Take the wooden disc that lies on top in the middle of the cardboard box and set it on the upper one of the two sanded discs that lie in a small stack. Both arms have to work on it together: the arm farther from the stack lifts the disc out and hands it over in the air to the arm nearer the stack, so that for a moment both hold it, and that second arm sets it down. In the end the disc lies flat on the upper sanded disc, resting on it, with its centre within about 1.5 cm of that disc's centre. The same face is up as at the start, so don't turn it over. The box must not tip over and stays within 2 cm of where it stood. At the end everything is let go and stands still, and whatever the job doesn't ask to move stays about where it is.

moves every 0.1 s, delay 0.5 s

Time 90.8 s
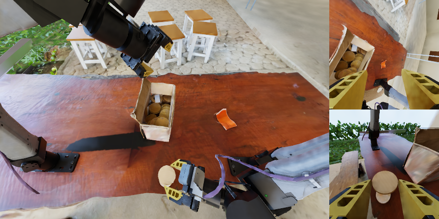C556 R504603260410530533534498594050 L498554331549571551565431533066

R504525504501500495500 L504495505501497496500
R504523505501501494500 L503495505502497496500
R504520504502501494500 L503496504502497497500
R503515504502501495500 L501497504501498498500
R504515504502501495500 L500499503
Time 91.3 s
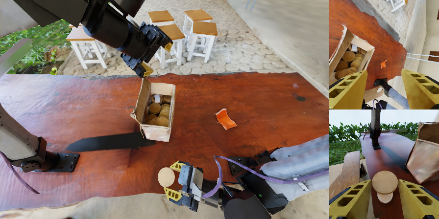C556 R504605259409529531533501595050 L498554331549571551564431533066

R504517504502501494500
R505518505503501493500
R505519505503501493500
R505519505503501493500
R505519505503501493500
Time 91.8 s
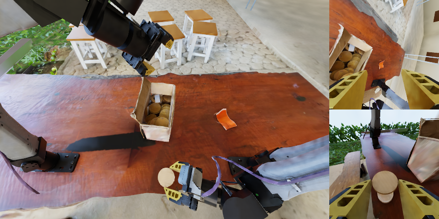C556 R504607259409529530532502595050 L498552332550569553562429534066

R505519505503501492500
R505519505503501492500
R505517504503501493500
R505517504503501493500
R505517504503501493500
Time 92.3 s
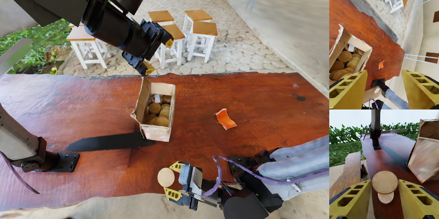C556 R504606259409528530532503595050 L498552332550568553561429534066

R505516504503501493500
R505515504502501494500
R505515504502501494500
R505515504502501494500
R504515504502501494500
R504514503503501494500
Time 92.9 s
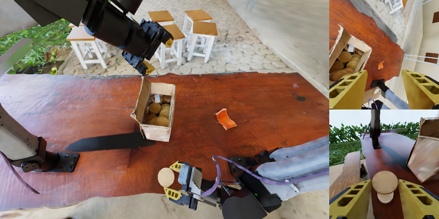C556 R504607259409529530532502595050 L498552333550568553561428534066

R504513503502501494500
R504511503502501495500
R504511503502501495500
R504511503502501495500
R504511503503501495500
R504511503503501495500
R505513501503501495500
R505516500503501495500
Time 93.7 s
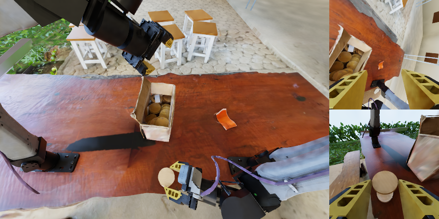C556 R504608259410530531532502595050 L498552333550568553561428534066

R506517498502501495500
R506514499502501496500
R506510497
R506510498
R506511498502502499500
R505510499502503499500
R504509500501503500500
R503509502501503500500
R503509503501503500500
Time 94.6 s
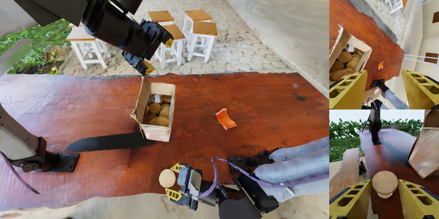C556 R505612258410533530532500595050 L498552333550568553561428534066

R503510503501503500500
R503510503
R503510503
R503510503
R502509502
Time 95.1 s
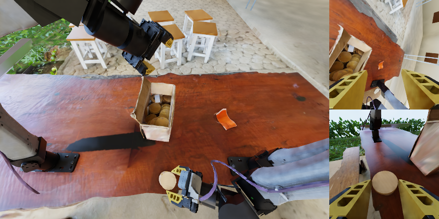C556 R506616257411533530531499595050 L498552333550568553561428534066

R502508502
R503508502
R503508503
R503509503
R503509503
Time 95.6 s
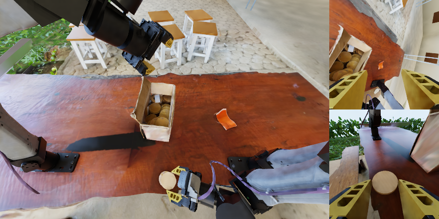C556 R506619257411534530532499595050 L498552333550568553561428534066

R503508503
R503507503
R503507503
R503507503502502499500
R503508503502502499500
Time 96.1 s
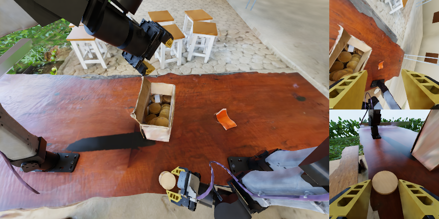C556 R506622257411533530532500595050 L498552333550568553561428534066

R503508503502502499500
R503509503502502499500
R503508503502502499500
R504510503503502498500
R504511503503502497500
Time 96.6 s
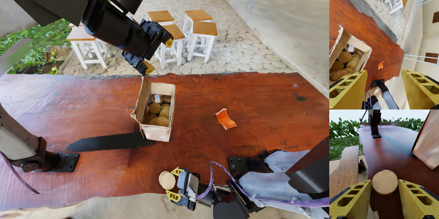C556 R506624257410533530532500595050 L498552333550568553561428534066

R505512503503502497500
R505514503504502496500
R505515503504502496500
R505516503504501495500
R500500500500500500500
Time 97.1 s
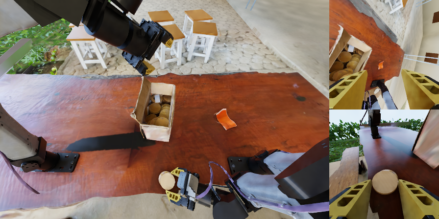C556 R505624257410531530532502595050 L498552333550568553561428534066

hold
hold
hold
R500499499
R499498501
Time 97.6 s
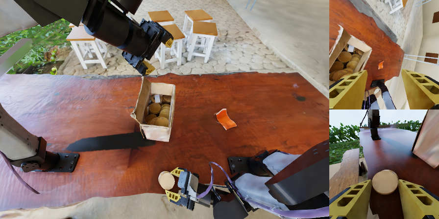C556 R505625257409529531533504594050 L498552333550568553561428534066

R498499503
R497502504
R498504506
R498505505
R499505503
R499505502
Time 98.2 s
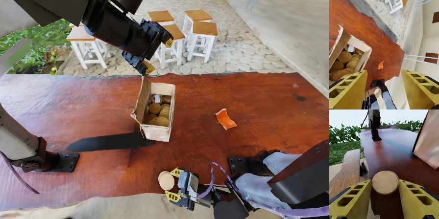C556 R505623257409528530532505595050 L498552333550568553561428534066

R499504502
R500504502
R500504502
R500504502
R500504502
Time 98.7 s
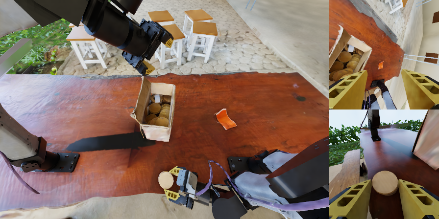C556 R504624258409529529532506594050 L498552333550568553561428534066

R500504502
R500504502
R500504502
R500504501
R500504501
R499503501
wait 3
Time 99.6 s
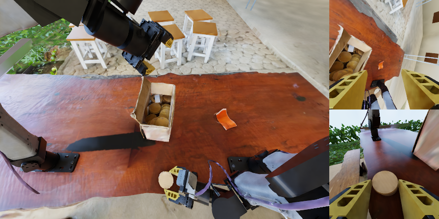C556 R504624258409529529532505595050 L498552333550568553561428534066

hold
hold
hold
hold
hold
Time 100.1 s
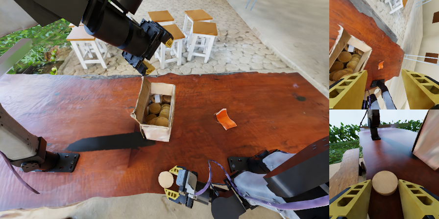C556 R504624258409530530532503595050 L498552333550568553561428534066

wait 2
R500500499500500501519
R500500499500500501519
R500499500500500501512
R499495499
R499494499
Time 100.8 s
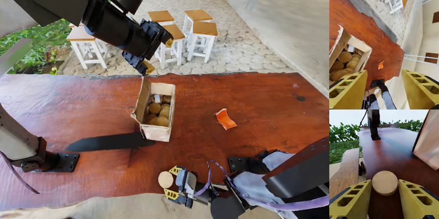C556 R504625258409530530532503595050 L498552333550568553561428534066

R499494499
R499494499
R499494499
R501491498
R503488497
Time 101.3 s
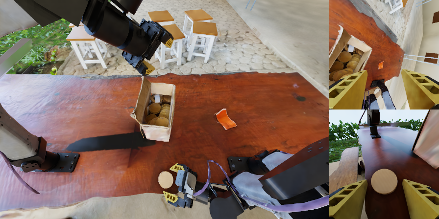C556 R504626258410531530532502595068 L498552333550568553561428534066

R508483496
R512478497
R521475496
R527476498501502498500
R532478499501503496500
R533481502502504494500
R532491505504505492500
R530498508506505491500
R524506509507505491500
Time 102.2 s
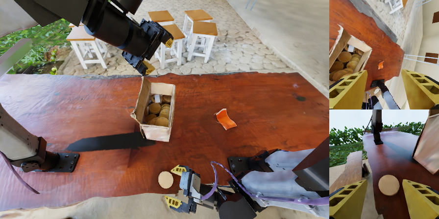C556 R506616255407526527530506595068 L498552333550568553561428534066

R518505509506505493500
R512504508504504495500
R508502506502504497500
R505499505501503499500
R504498503500503500500
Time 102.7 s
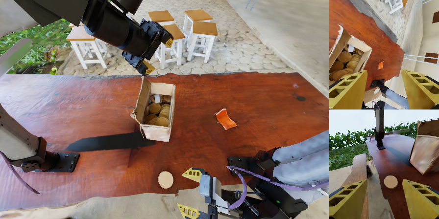C556 R514605252407526526529509595068 L498552333550568553561428534066

R503496503
R503496503500503501500
R502495502500503501500
R502495502499503502500
R502495502
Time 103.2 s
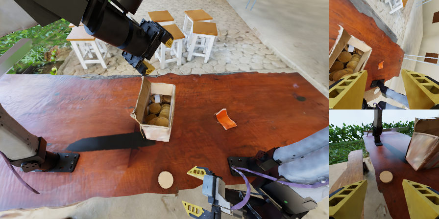C556 R517607253409530529531503595068 L498552333550568553561428534066

R502495502
R502495502
R502495502
R502495502
R502495502
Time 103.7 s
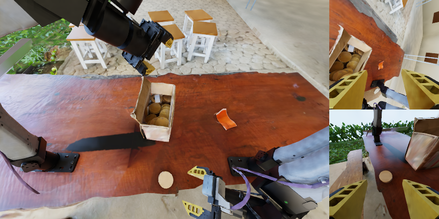C556 R517607253409530529531502595068 L498552333550568553561428534066

R501496501
hold
hold
hold
hold
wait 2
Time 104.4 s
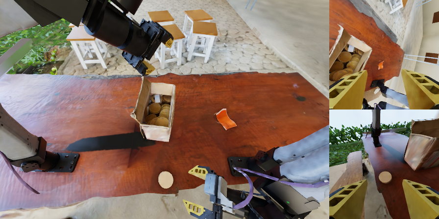C556 R518606254409529531533504594068 L498552333550568553561428534066

hold
hold
hold
hold
hold
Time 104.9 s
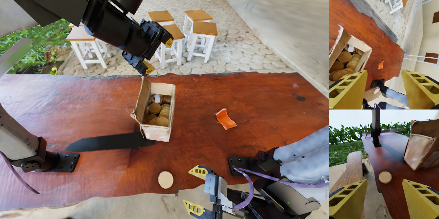C556 R518606254409529531533504594068 L498552333550568553561428534066

hold
hold
hold
hold
hold
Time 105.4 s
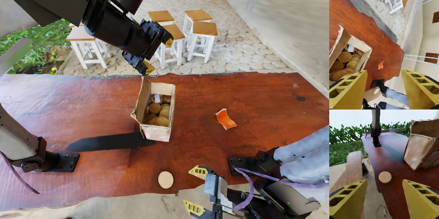C556 R518606254409529531533504594068 L498552333550568553561428534066

done
